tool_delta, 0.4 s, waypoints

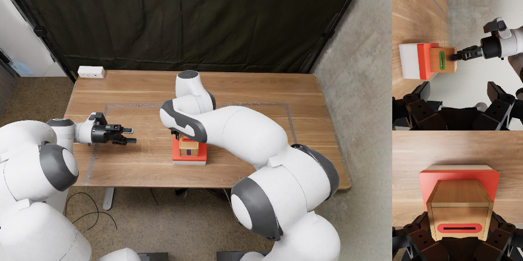R -23 891 432, 0 97 -25, 100 0 -1, 85. L -253 853 423, 100 9 -2, 9 -100 0, 85. Camera 1050, 1 88 47, 100 -1 0

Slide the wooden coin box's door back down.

R499500439500500500500 L500500500500500500500
